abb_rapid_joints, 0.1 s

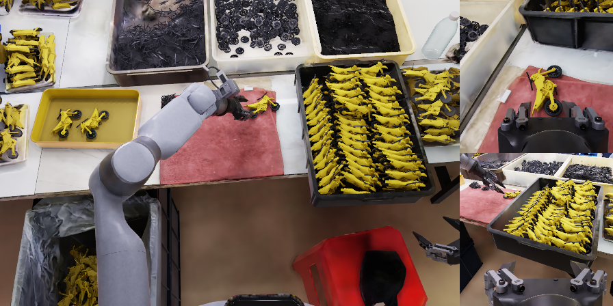R joints -132 50 108 122 50 -35 -55, 295 -447 207, 74 31 -59, 39 -92 0, 90. L joints 149 80 -80 -44 -86 11 27, 761 -32 54, 42 -52 -74, -88 -42 -20, 52. Camera 21 28 1145, 46 1 -89, -2 -100 -2
T_ROB_R: MoveAbsJ [-131.5,50.2,108.4,122.0,49.9,-34.7,-55.2], vmax, fine, tool0;
T_ROB_R: g_MoveTo 89.8;
T_ROB_L: MoveAbsJ [149.1,79.6,-79.7,-43.7,-85.8,11.4,26.5], vmax, fine, tool0;
T_ROB_L: g_MoveTo 51.6;

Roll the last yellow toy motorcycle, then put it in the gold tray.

T_ROB_L: MoveAbsJ [149.6,80.0,-80.1,-42.7,-85.4,11.0,27.1], vmax, fine, tool0;
T_ROB_L: g_MoveTo 52.4;
